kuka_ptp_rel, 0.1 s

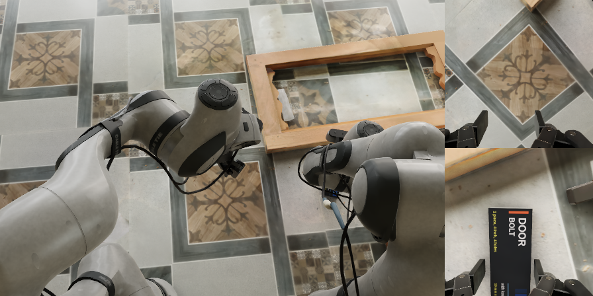R joints 3 16 -7 -152 8 167 -4, 409 -280 17, -1 0 -100, -14 -99 0, 65. L joints -52 -33 25 -151 16 119 -6, 334 82 277, 0 0 -100, -54 -84 0, 62. Camera -2 57 1192, 39 1 -92, 6 -100 1

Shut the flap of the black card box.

R: GRIP(65.5)
L: GRIP(62.1)
